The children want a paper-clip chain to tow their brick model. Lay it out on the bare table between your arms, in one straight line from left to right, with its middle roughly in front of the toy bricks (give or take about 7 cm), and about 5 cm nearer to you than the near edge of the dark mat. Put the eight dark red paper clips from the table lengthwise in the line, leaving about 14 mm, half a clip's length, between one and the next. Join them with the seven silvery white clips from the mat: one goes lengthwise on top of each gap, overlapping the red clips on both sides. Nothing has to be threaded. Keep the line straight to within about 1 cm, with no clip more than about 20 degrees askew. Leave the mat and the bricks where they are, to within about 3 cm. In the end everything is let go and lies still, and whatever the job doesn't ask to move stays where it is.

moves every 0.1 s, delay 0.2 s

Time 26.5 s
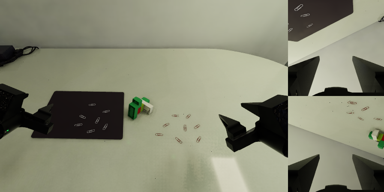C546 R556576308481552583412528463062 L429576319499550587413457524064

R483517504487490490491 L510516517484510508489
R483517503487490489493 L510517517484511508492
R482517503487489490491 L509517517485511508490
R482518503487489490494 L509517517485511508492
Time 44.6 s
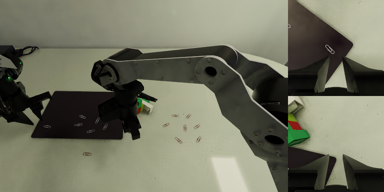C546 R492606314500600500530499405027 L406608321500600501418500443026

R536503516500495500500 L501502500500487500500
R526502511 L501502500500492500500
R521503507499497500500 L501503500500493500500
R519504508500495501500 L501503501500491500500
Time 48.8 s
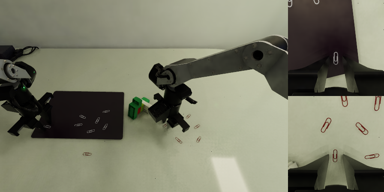C546 R523618323499600501551501414027 L410617322499600501476500403026

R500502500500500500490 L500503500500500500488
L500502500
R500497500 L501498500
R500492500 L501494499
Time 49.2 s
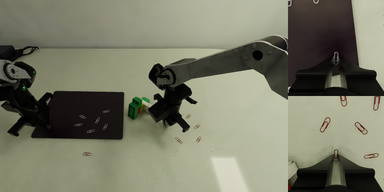C546 R523618323499600500551500414008 L410617322499600501476501403009

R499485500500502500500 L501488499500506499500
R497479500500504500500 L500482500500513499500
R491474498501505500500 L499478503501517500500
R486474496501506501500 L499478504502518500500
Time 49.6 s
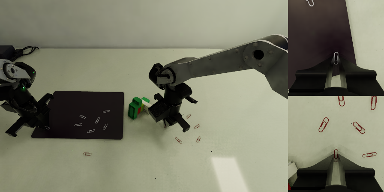C546 R523616322500600499548499412008 L410615320499600498467498406009

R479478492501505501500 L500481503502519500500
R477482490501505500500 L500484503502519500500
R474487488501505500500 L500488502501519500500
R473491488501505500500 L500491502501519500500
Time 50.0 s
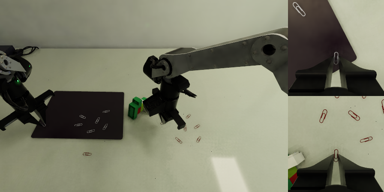C546 R517609320500600499539499408008 L410610321499600499443499418009

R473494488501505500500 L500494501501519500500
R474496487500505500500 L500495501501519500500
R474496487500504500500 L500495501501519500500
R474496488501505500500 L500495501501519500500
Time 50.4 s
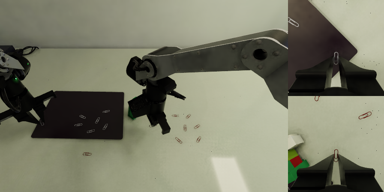C546 R506607315499600499531499405008 L410609321499600500422499438009

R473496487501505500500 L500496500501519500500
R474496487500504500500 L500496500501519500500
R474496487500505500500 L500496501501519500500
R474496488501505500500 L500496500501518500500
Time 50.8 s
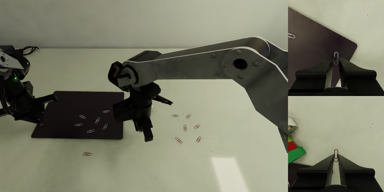C546 R496607310499600499523499403008 L410608321499600500407500462009

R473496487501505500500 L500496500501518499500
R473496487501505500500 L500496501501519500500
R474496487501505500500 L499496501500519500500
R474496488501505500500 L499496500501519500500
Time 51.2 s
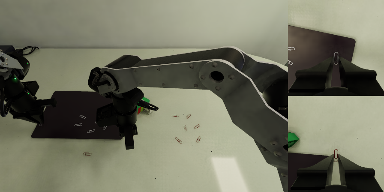C546 R486607306499600499514499401008 L410608321500600500401500489009

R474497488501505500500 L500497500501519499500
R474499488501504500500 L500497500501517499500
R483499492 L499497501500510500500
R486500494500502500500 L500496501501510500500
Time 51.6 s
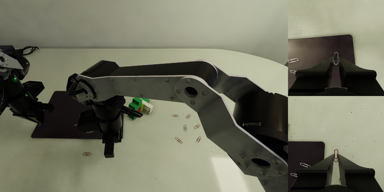C546 R476608301499600499505499400008 L410608320500600500402500518009

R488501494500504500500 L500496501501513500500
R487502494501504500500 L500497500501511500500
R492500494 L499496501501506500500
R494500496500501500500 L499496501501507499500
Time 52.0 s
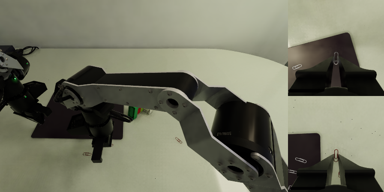C546 R471610299499600499500499400008 L410608320500600500405500532009

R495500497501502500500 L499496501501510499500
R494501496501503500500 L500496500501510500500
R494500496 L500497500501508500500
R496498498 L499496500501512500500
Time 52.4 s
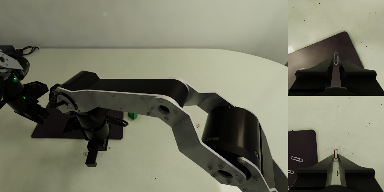C546 R469611298500600499497499400008 L410608320500600500410500544009

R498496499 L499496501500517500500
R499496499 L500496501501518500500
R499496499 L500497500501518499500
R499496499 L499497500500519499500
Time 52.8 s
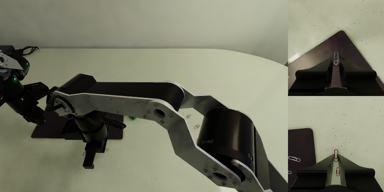C546 R468612297500600499497499400008 L410608320500600500422500563009

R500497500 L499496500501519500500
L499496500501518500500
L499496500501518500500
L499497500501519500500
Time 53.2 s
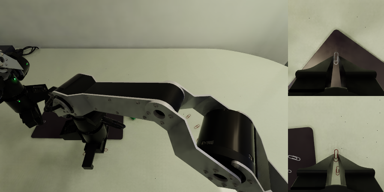C546 R468611297499600500497499400008 L410608319500600500443500582009

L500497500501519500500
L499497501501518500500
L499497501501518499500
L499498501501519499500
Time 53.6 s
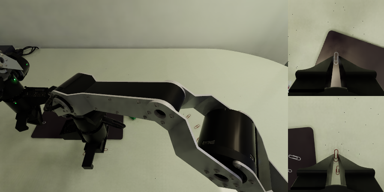C546 R468611297499600500497500400008 L410608319501600500468500595009

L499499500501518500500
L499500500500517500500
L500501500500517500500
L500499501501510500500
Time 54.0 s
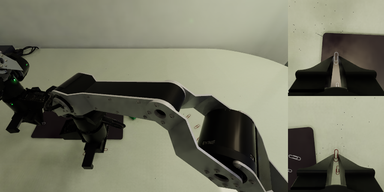C546 R468611297499600500497500400008 L410609319501600500496500600009

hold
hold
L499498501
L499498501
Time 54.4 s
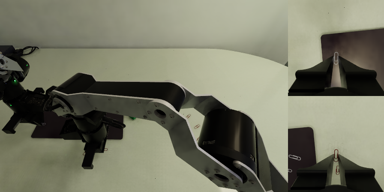C546 R468611297499600500497500400008 L410609319500600500504500600009

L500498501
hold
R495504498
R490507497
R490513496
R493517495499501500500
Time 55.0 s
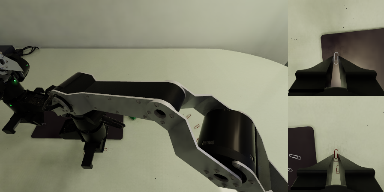C546 R466611297499600500497500400008 L410609319500600500504500600009

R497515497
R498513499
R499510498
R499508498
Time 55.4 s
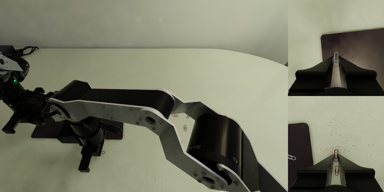C546 R465616297499600500496500400008 L410609319500600500504500600009

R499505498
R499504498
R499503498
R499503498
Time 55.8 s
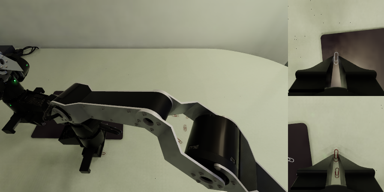C546 R465617297499600500496500400008 L410609319500600500504500600009

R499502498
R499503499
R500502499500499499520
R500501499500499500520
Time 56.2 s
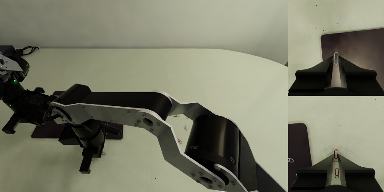C546 R465617296499600499496499400008 L410609319500600500504500600009

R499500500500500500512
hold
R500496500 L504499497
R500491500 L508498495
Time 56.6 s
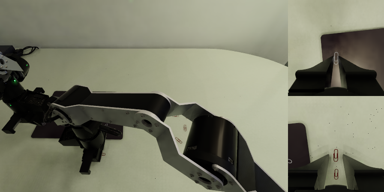C546 R465618296500600499496499400027 L410609319500600500504500600009

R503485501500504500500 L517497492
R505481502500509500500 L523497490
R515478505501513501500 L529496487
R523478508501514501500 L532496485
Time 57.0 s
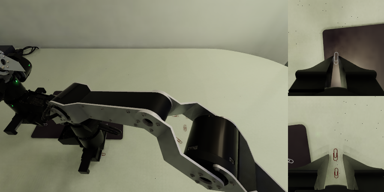C546 R466615296501600499490499400027 L415608317500600501504499600009

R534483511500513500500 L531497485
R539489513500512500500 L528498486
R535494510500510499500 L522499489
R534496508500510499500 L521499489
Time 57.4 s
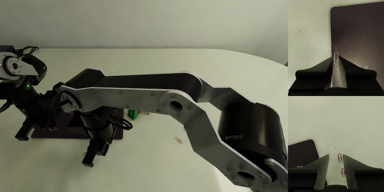C546 R476608299499600500473499404027 L426606312500600501504499600009

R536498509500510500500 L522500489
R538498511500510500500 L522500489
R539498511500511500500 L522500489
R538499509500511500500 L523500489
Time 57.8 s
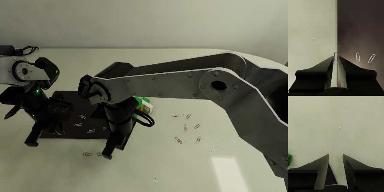C546 R489607302500600500461499408027 L434606308501600501504499600009

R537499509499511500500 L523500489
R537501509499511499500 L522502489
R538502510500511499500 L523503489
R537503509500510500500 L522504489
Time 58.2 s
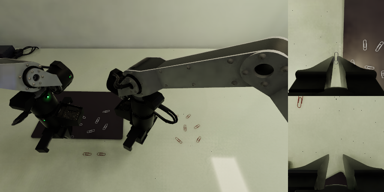C546 R503607305500600499449499414027 L443606304501600500504500600009

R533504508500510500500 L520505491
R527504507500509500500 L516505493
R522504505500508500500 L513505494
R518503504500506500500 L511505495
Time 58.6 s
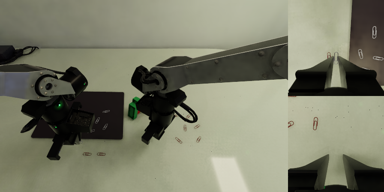C546 R515609308500600499438499421027 L450607300501600500504500600009

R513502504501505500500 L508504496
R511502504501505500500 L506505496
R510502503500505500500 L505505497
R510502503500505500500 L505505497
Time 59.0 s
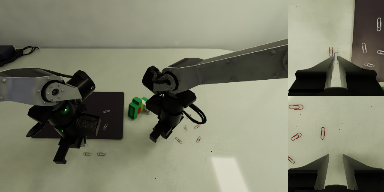C546 R520610309500600499433499426027 L454608299501600501505499600009

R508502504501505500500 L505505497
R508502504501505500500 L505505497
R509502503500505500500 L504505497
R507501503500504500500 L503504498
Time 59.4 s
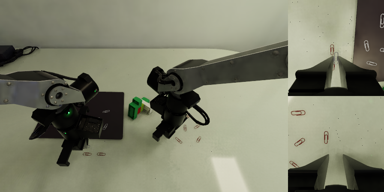C546 R523611310500600499429499429027 L455609298501600501505499600009

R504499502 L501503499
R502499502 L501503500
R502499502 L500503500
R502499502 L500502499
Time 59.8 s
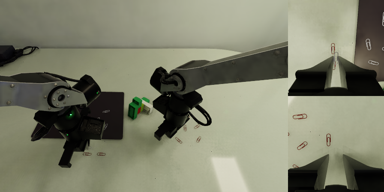C546 R524612310500600499427499431027 L456610297501600501505499600009

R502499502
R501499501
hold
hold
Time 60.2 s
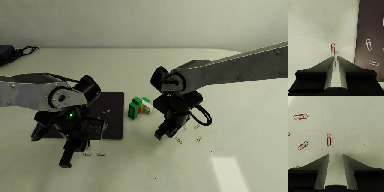C546 R524612310500600499427499432027 L456610297501600501504499600009

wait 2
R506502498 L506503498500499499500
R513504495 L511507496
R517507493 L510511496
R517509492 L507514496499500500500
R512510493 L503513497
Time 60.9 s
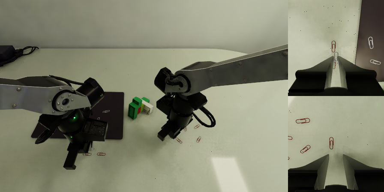C546 R528613309499600499426499433027 L459612297501600501503499600009

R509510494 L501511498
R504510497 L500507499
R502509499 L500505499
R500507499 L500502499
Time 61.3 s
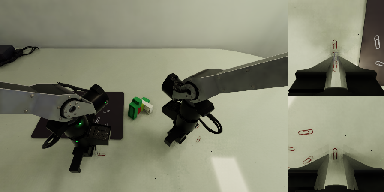C546 R532616307499600499426499433027 L459617296501600501503499600009

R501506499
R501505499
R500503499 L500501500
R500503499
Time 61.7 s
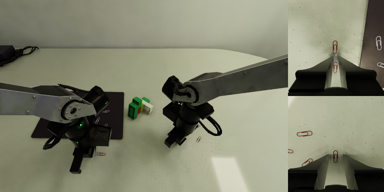C546 R532618308499600500426499433027 L459617296501600501503499600009

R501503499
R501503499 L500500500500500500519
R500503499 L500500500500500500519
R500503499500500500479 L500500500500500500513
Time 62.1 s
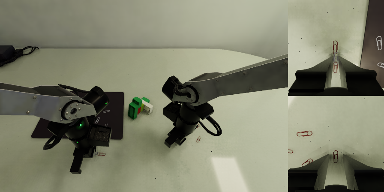C546 R532618308499600500426499433027 L459617296501600500503500600014

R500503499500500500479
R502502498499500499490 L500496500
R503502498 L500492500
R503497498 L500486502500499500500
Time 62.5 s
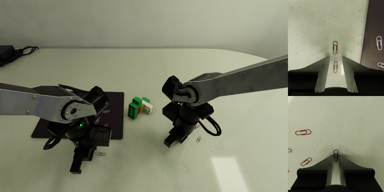C546 R531618308498600500426498433008 L459617296501600500503500600025

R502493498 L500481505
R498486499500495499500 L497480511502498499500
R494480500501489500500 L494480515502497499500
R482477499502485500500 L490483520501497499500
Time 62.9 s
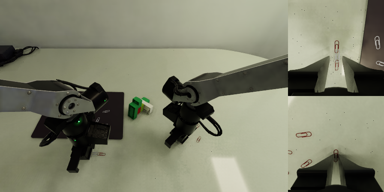C546 R532617307500600498428498431008 L458612296500600499502501600025

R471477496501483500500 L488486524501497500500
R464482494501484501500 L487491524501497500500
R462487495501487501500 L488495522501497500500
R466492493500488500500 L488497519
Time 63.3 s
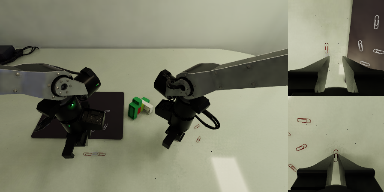C546 R523609306499600500443500418008 L455607304501600500499500600025

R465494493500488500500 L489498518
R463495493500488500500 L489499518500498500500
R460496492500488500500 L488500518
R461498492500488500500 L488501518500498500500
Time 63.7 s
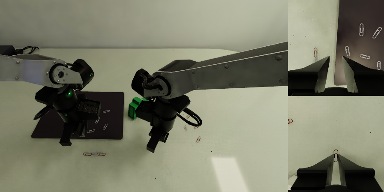C546 R510607303499600500457499410008 L451607311501600501496500600025

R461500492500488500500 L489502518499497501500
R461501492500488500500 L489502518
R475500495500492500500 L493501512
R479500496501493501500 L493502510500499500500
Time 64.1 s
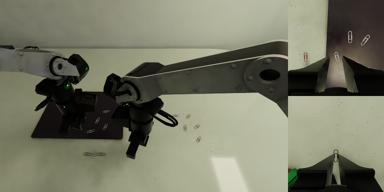C546 R495608300500600499471499404008 L447607317501600500494500600025

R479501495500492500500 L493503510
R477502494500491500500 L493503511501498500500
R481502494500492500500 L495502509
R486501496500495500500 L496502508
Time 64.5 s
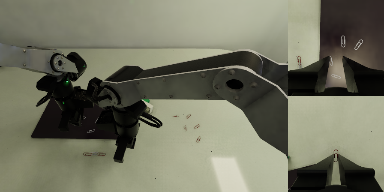C546 R487609299499600499481499402008 L444609320501600499492501600025

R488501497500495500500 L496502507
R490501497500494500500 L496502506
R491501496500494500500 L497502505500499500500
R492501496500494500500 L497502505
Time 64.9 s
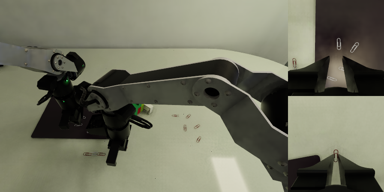C546 R483610298499600499488499401008 L443610322501600500492500600025

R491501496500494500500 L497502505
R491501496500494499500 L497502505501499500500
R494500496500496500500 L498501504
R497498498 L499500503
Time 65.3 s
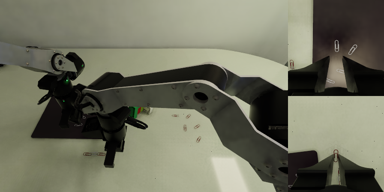C546 R480611298499600499495499400008 L442611324501600500490500600025

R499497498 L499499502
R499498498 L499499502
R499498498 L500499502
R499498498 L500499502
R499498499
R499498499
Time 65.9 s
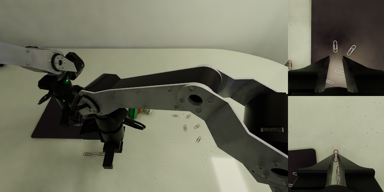C546 R480612297499600499496499400008 L442611324501600500490500600025

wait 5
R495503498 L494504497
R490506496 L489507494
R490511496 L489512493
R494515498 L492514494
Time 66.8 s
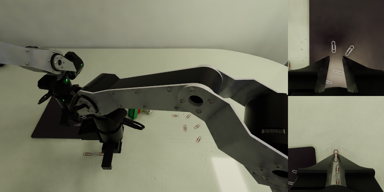C546 R478611296498600500497500400008 L440612324501600501490499600025

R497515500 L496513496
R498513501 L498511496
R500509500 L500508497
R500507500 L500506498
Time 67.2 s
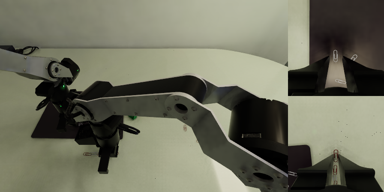C546 R476616296499600499497499400008 L439616323501600501490499599025

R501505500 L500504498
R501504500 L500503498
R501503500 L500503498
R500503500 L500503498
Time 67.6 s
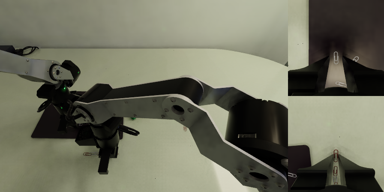C546 R476617296499600499497499400008 L439617323501600501490499599025

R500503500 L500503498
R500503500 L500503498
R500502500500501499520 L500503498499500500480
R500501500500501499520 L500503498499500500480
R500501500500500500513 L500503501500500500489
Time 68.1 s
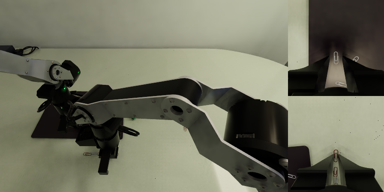C546 R476617296499600499496499400015 L439617323501600500490500599018

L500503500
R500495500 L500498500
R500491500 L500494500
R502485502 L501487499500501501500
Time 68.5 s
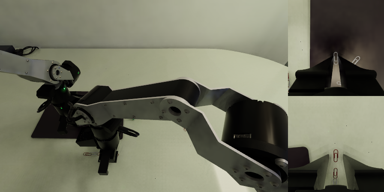C546 R476618296500600499496499400027 L439617323502600500490500599009

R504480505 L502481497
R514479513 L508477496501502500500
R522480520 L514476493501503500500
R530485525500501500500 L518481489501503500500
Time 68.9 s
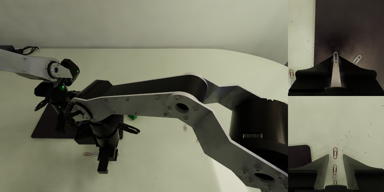C546 R477612296499600499498499400027 L439613321501600499491501600009

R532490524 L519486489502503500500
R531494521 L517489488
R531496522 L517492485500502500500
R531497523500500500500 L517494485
